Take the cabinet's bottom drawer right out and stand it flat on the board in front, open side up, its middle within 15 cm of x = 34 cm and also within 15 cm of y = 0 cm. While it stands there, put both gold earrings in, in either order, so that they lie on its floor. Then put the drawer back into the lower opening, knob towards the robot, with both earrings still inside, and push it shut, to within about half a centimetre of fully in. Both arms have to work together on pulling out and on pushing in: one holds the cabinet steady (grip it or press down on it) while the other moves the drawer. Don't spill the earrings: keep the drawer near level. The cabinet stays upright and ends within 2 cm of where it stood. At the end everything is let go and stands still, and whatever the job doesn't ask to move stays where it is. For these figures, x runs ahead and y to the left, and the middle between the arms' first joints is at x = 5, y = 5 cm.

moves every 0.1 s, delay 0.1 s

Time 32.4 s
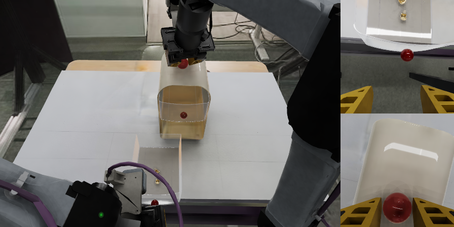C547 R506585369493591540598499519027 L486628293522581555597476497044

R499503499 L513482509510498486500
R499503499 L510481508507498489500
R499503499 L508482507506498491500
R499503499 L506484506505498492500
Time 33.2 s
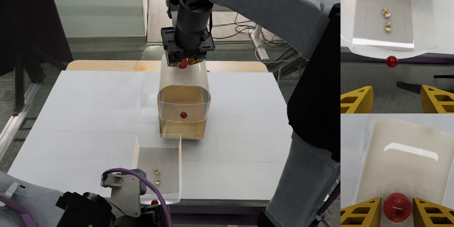C547 R506585369493591540598499519027 L489624295529574561594466496044

R499503499
R499503499
R499503499
R499503499
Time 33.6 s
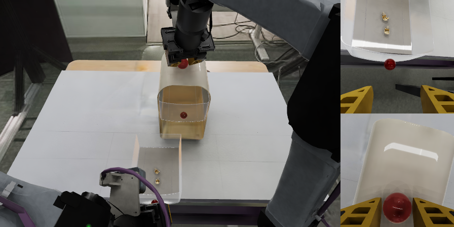C547 R506585369493591540598499519027 L489623296530572562594465496044

R499503499 L501507502501500501500
R499503499 L502513506502499502500
R499503499 L502523511504498505500
R499503499 L500533516506498508500
R499503499 L499534521507498510500
R499503499 L499528525507498510500
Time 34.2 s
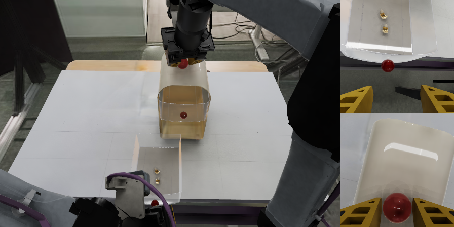C547 R506585369493591540598499519027 L491628297528571565594466496044

R499503499 L501519522506499508500
R499503499 L501516519505500507500
R499503499 L500512513504501506500
R499503499 L498511509503501505500
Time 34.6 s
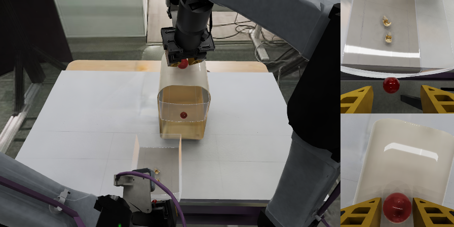C547 R506585369493591540598499519027 L492632303524569569595470497044

R499503499 L496510506502500505500
R499503499 L494511506501500506500
R499503499 L493511506501500507500
R499503499 L493511506501500507500
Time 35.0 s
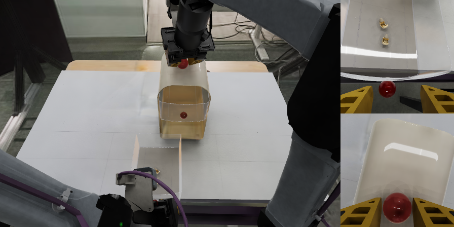C547 R506585369493591540598499519027 L493632303524568569595470496044

R499503499 L494510504501500505500
R499503499 L496506502501500503500
R499503499 L498503501
R499503499
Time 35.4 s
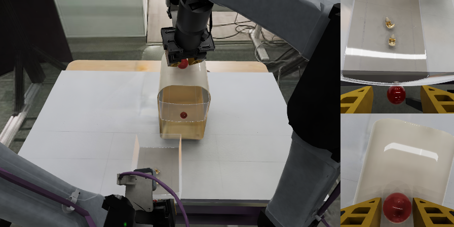C547 R506585369493591540598499519027 L491635304521569570597475496044

R499503499
R499503499
R499503499
R499503499
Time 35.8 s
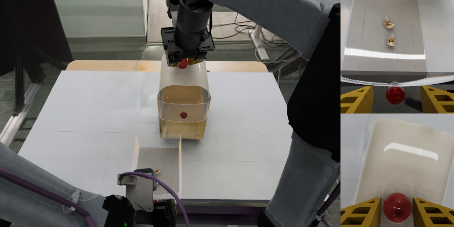C547 R506585369493591540598499519027 L491635305521568570597474496044

R499503499
R499503499 L500500500500500500460
R499503499 L500500500500500500460
R499503499 L500500500500500500478
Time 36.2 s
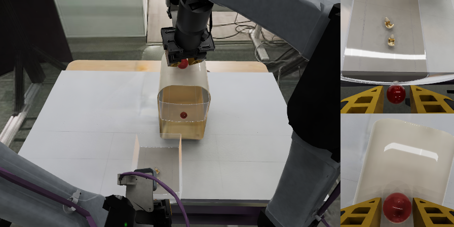C547 R506585369493591540598499519027 L491635305521568570597474496019

R499503499 L500500500499500500484
R499503499 L500500500499500500484
R499503499 L500500500500500500484
R499503499
R499503499
R499503499
R499503499
R499503499
R499503499
R499503499
R499503499
R499503499 L500497499
R499503499 L501493498
R499503499 L504486495
R499503499 L508479493500501500490
R499503499 L518475491
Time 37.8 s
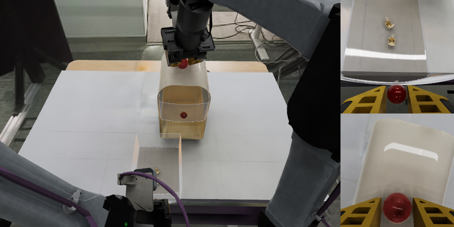C547 R506585369493591540598499519027 L491634305521568570597475496017

R499503499 L528473490
R499503499 L536478492
R499503499 L537487494
R499503499 L524494500
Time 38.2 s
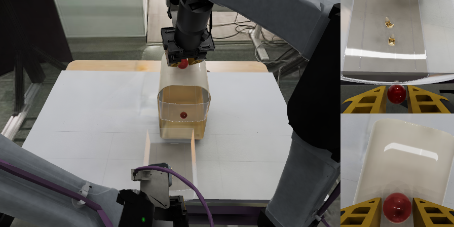C547 R506585369493591540598499519027 L501628303523568570596472496017

R499503499 L514495505
R499503499 L506494506
R499503499 L505493507
R499503499 L506493504
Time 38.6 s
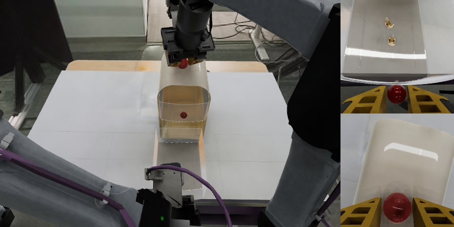C547 R506585369493591540598499519027 L504629304521568570597474496017

R499503499 L507493501
R499503499 L507493499
R499503499 L508493498
R499503499 L508493498
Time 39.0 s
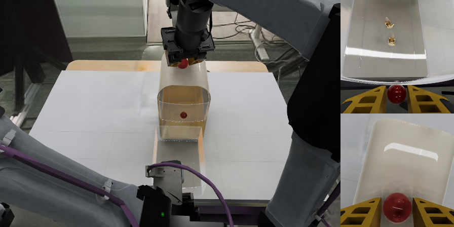C547 R506585369493591540598499519027 L504629305521568570597476495017

R499503499 L508493498
R499503499 L506494498
R499503499 L502497499
R499503499
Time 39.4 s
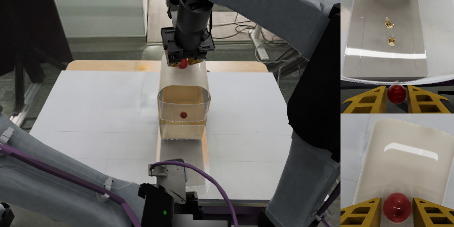C547 R506585369493591540598499519027 L506627305522568570596473495017

R499503499
R499503499
R499503499
R499503499
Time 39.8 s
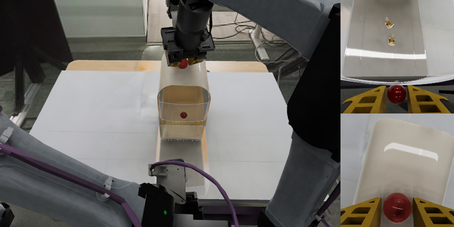C547 R506585369493591540598499519027 L506627305522568570597475495017

R499503499
R499503499
R499503499 L502499502
R499503499 L503499504
R499503499 L503499507
R499503499 L502500509
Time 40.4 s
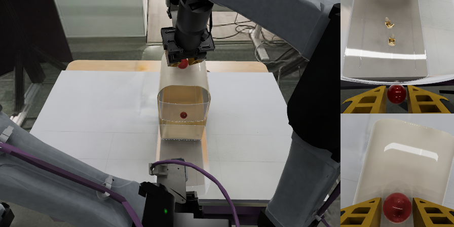C547 R506585369493591540598499519027 L506627306521568570597475495017

R499503499 L502500508
R499503499 L503500508
R499503499 L504500507
R499503499 L504500507500501497490
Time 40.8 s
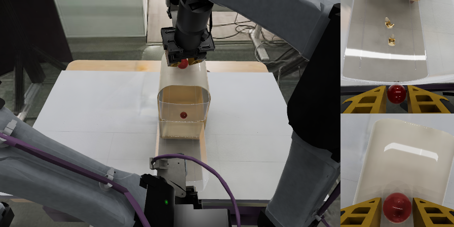C547 R506585369493591540598499519027 L505627309519569570597478495017

R499503499 L500500500500500500490
R499503499
R499503498
R499503499
R499503499 L502499500
R499503499 L503499499500500498490
R499503499 L504499498500500497490
R499503499 L505499498500501496490
R499503499 L506499497500501495490
R499503499 L506499497500501495490
R499503499 L505499497500501495490
R499503499 L505499497500501496490
R499503499 L503499497500501496490
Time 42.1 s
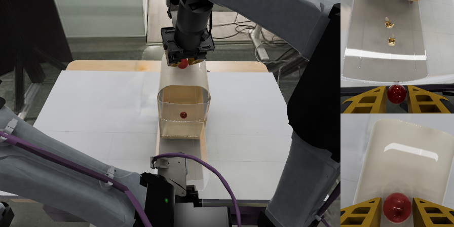C547 R506585369493591540598499519027 L506627309520569570597477495017

R499503499 L503499497500501497490
R499503499 L503500497500501497490
R499503498 L501500498
R499503499
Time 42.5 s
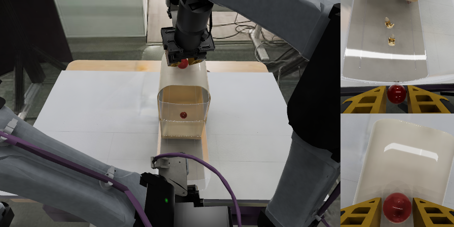C547 R506585369493591540598499519027 L507627308521568570597475495017

R499503499 L498500499
R500503499 L498499499
R499503499 L499498499
R499503498 L499498499
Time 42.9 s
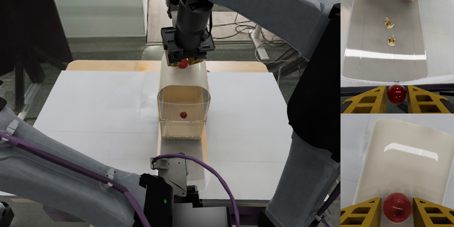C547 R506585369493591540598499519027 L506627309521568570597475495017

R499503499 L500498499
R499503499 L501497499
R500503499 L501497499
R499503499 L501498499
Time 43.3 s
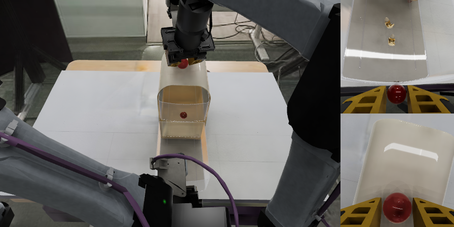C547 R506585369493591540598499519027 L506627308522568570597475495017

R500503499
R500503499
R500503499
R499503499
R499503499 L501500502
R500503499 L502500503
R500503499 L502500506
R500503499 L502500509
R499503499 L502500509
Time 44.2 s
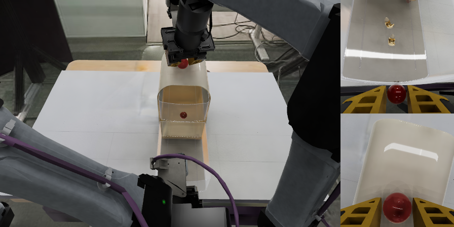C547 R506585369493591540598499519027 L506627308522568570597475494017

R500503499 L502501511
R500503499 L501501513
R500503499 L500501512
R500502498 L500500500500500500490
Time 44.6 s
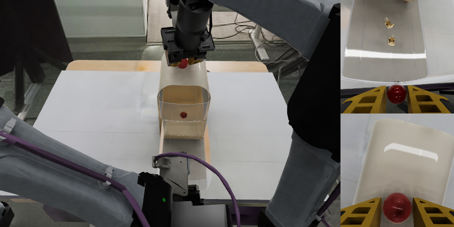C547 R506585369493591540598499519027 L507627309523568569597475492017

R500503498
R500503498
R500502499 L499500503
R501503499 L497501502
R501503499 L496501502500499500490
R501502499 L494502501499499501490
R500502498 L492502501
R500503498 L493502501
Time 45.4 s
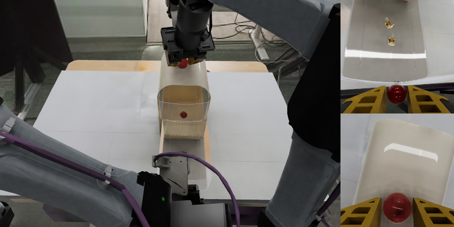C547 R506585369493591540598499519027 L507627309523568569597475492017

R500502498 L494503501
R501502499 L496503501
R501502499 L496503501
R501503499 L496503501
R500503498 L496503500
R500502498 L496503500
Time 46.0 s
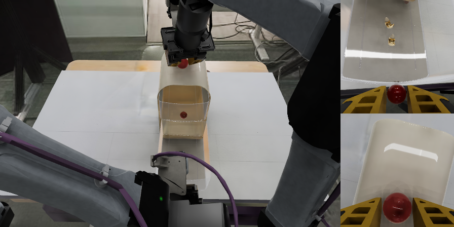C547 R506585369493591540598499519027 L506627309523568569597476492017

R501502499 L498502500
R501502499
R501503499
R500503498
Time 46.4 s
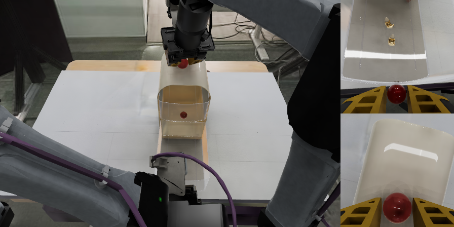C547 R506585369493591540598499519027 L506627309522569569597476492017

R500502498
R501502499
R501503499 L499500501
R501502499 L498500502
R500503498 L498500505
R500502499 L498501508
R501502499 L499501511500499500490
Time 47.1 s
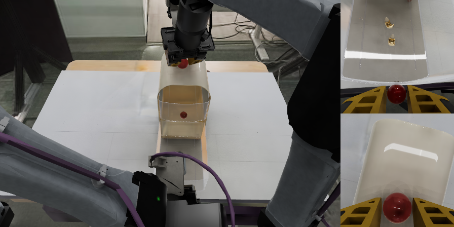C547 R506585369493591540598499519027 L505627309522569569597476493017

R501503499 L501501512
R500503498 L502500510
R500502498 L501501510501499500490
R501502499 L501501510
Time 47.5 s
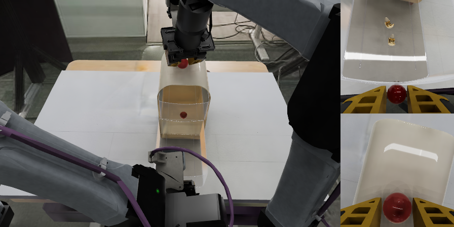C547 R506585369493591540598499519027 L505627311522570568597475494017

R501503499 L501501509
R501503499 L501501507
R500502498 L500501505
R500502498 L500501505
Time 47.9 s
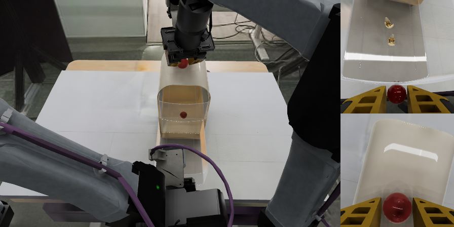C547 R506585369493591540598499519027 L505627312522570568597475494017

R501502498 L500501505
R501503499 L500501505
R501503499 L500501504
R501502499 L500501503
R501502498 L500501502
R500502498
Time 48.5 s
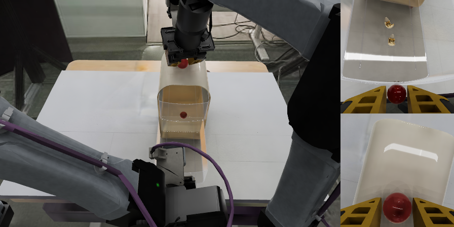C547 R506585369493591540598499519027 L506627313522569569597475494017

R500503498
R501502499
R501503499 L500502506
R501502498 L501502511
R500502498 L501503520
R500503498 L502503526
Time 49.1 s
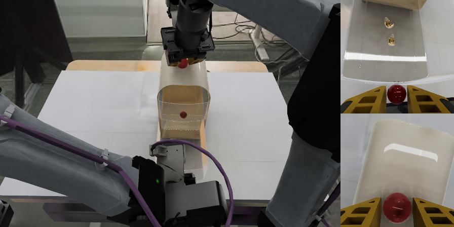C547 R506585369493591540598499519027 L506627317522569569597475495017

R501503498 L502505530
R501502498 L502507532
R501502498 L502510533
R501502498 L502512533
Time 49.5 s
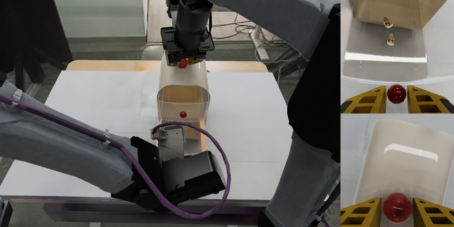C547 R506585369493591541598499519027 L506626326521568570596474496017

R501503498 L503513528499502501490
R501502498 L503513522498503501490
R500502498 L503512511498503501490
R501502497 L504510503498502501490
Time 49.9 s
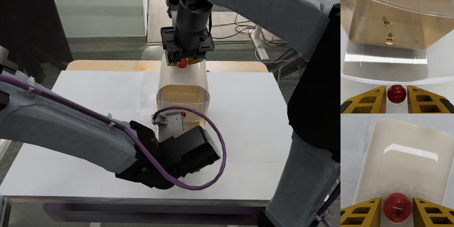C547 R506585369493591541598500518027 L506627336521567571597474496017

R501502497 L504510498498502501490
R501503497 L504510497498502501490
R500503497 L504509497
R501502497 L504509497
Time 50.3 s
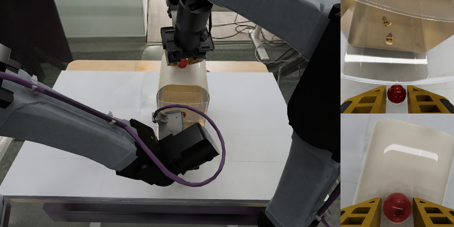C547 R506585369493591541598500518027 L506628337521567571597475495017

R501502498 L504507497
R501502498 L504504497
R500502499 L504502498
R500502499 L503501498
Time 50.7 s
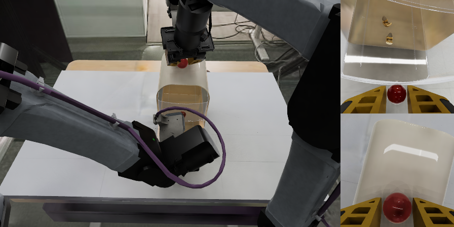C547 R506585369493591541598500518027 L506629337521568570597476495017

R500502499 L502501498
R500502499 L501501498
R500502499 L501501498
L501501498
R500502499 L501501498
R500502499 L501501499
R500502499 L501501499
R500501499 L501501499
R500502499 L501501498
R500502498
R500501498
R500502499 L501501500499500500526
R500502499 L500501499499500500526
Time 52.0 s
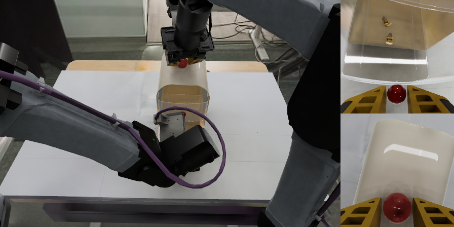C547 R506585369493591541598500518027 L507629337521568570597475495019

R500502499 L500501500499500500520
R500502499 L499498501
R500502499 L499498502
R500502499 L499498502
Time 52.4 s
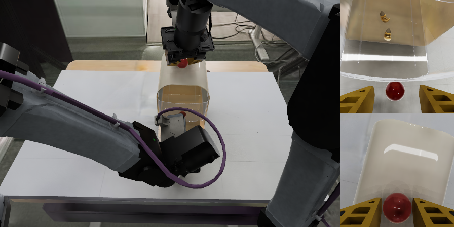C547 R506585369493591541598500518027 L507630336523570568597475494041

R500502499 L499497506505498498500
R500502499 L499497509508496496500
R500502499 L498497514513494494500
R500502499 L495499518517492493500
R500502499 L495498521519490491500
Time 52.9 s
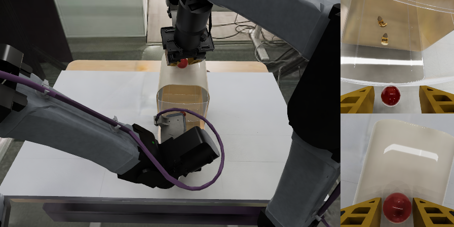C547 R506585369493591541598500518027 L508630338524565572595471494041

R500502499 L496494523521490490500
L498489524521490489500
R500502499 L497487524521490489500
R500501499 L497487523516491491500
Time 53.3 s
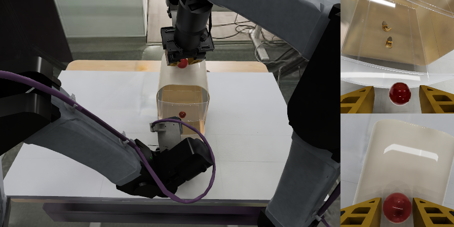C547 R506585369493591541598500518027 L508632342524551582593465495041

R500501499 L496487523511493493500
R500501499 L495488521508494495500
R500501499 L494490519506495497500
R500501499 L494494513504496499500
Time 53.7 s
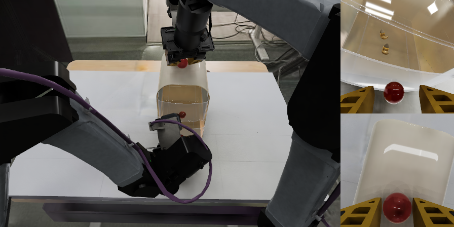C547 R506585369493591541598500518027 L509630347524543587591459495041

R500502499 L494495509503497499500
R500502499 L494495507503497499500
R500502499 L495496507503497499500
R500502498 L494496506503497499500
